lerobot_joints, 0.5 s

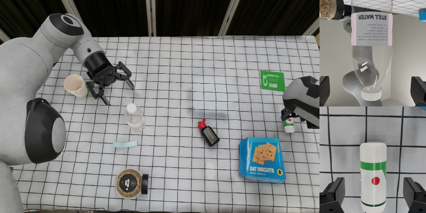R joints -15 26 -10 -122 8 146 102, 516 -493 58, -2 1 -100, -4 100 1, 62. L joints 4 58 3 -69 -45 54 -78, 515 129 170, -75 -65 -14, 65 -76 0, 85. Camera 238 -23 862, 34 3 -94, 7 -100 0
{"right_j1.pos": -15.0, "right_j2.pos": 25.8, "right_j3.pos": -10.3, "right_j4.pos": -121.7, "right_j5.pos": 8.3, "right_j6.pos": 145.7, "right_j7.pos": 101.7, "right_grip.pos": 73, "left_j1.pos": 4.0, "left_j2.pos": 57.7, "left_j3.pos": 3.2, "left_j4.pos": -68.7, "left_j5.pos": -45.1, "left_j6.pos": 54.0, "left_j7.pos": -77.8, "left_grip.pos": 100}

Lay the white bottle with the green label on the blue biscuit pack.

{"right_j1.pos": -15.6, "right_j2.pos": 29.2, "right_j3.pos": -9.3, "right_j4.pos": -121.7, "right_j5.pos": 9.7, "right_j6.pos": 150.1, "right_j7.pos": 100.6, "right_grip.pos": 73, "left_j1.pos": 4.0, "left_j2.pos": 57.6, "left_j3.pos": 3.2, "left_j4.pos": -68.7, "left_j5.pos": -45.1, "left_j6.pos": 54.0, "left_j7.pos": -77.8, "left_grip.pos": 100}
